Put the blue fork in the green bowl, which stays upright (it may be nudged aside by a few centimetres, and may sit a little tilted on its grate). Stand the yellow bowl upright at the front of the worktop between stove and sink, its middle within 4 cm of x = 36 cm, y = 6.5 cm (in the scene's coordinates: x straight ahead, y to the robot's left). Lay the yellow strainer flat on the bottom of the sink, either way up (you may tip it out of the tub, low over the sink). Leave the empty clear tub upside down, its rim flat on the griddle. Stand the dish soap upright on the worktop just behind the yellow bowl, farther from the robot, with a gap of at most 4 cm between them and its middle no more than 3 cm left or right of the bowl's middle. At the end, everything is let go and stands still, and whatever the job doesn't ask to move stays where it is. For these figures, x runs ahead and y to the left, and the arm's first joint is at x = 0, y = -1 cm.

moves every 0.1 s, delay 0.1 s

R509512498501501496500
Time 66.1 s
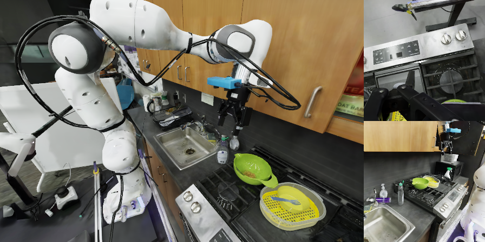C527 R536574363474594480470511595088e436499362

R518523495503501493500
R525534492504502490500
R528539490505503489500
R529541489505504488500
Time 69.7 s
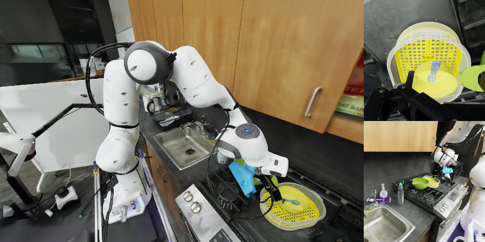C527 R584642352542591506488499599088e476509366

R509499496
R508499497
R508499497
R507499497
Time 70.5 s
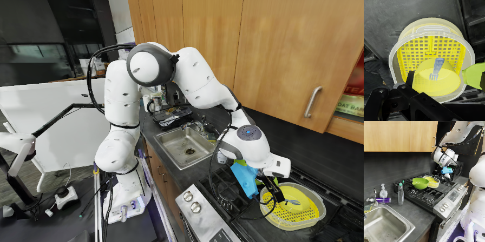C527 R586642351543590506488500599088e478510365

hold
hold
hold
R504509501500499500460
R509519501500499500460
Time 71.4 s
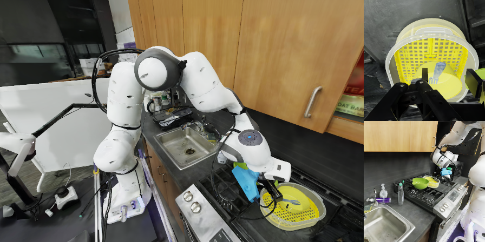C527 R588647351543590506487500599050e483513364

R512517499
R511514499
R509511499
R508509500
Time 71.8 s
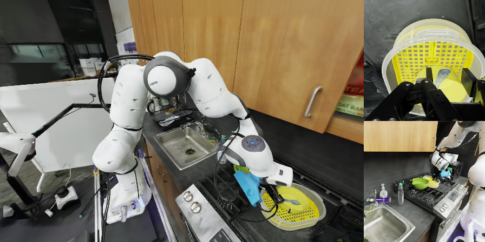C527 R591652351543590507486499599045e487517362

R507509500
R507509500
R507509500
R506507499
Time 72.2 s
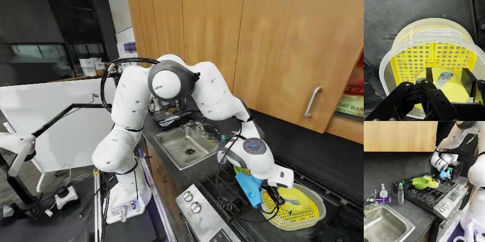C527 R592655351543590507486499599045e490519362

R505504499
R503502499
R502500500
hold
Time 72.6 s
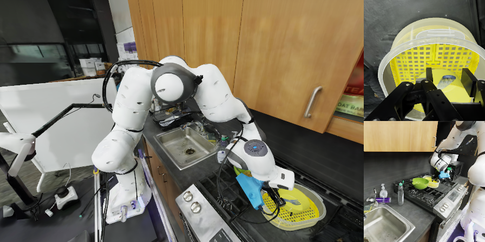C527 R593657351543590507486499599045e491520361

hold
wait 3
R500500500499500500460
R500500500500500500460
R500500500500500500460
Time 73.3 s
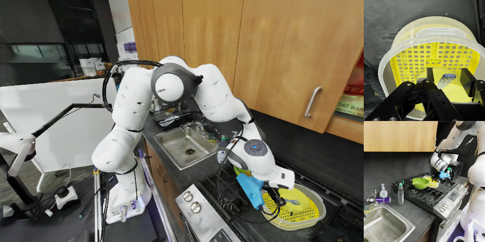C527 R594656351544590506486500599037e491520361

R500500500500500500468
R500500500500500500478
R500500500500500500485
R500500500500500500485
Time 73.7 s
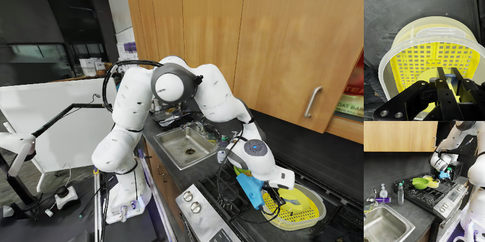C527 R594656351544590506486500599015e491520362

R500500500500500500485
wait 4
R499486500
R497472500
R495450500
R490431502
R478423515502499503490
R465423527502498504490
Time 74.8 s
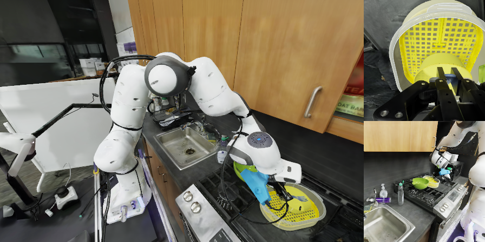C527 R597645349546589504485503599015e486516364

R456443538502497505490
R451464545503497506490
R450481546502497507490
R458493533502498507490
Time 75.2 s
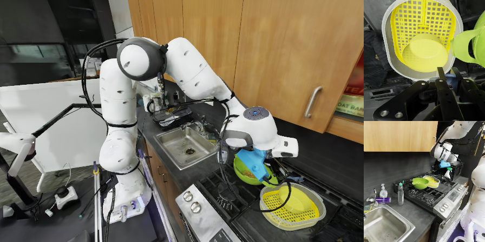C527 R592627359545589506480503598015e471507367

R461496531501498506490
R462497532501497506490
R460496537501497507490
R465495530501498506490
